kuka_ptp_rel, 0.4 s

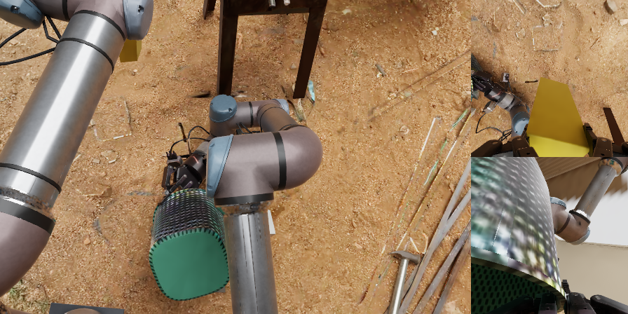R joints 102 -11 66 -33 -48 -39, 345 132 142, -81 51 28, 58 71 39, 11. L joints 81 -71 80 -106 -103 65, 660 231 504, 9 -25 -96, 96 29 2, 60. Camera 152 16 1307, 28 -5 -96, 9 -99 8

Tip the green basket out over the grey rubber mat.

R: PTP_REL {A1 -0.01, A2 -0.30, A3 1.09, A4 0.23, A5 -0.05, A6 -0.19}
R: GRIP(0.0)
L: GRIP(19.8)
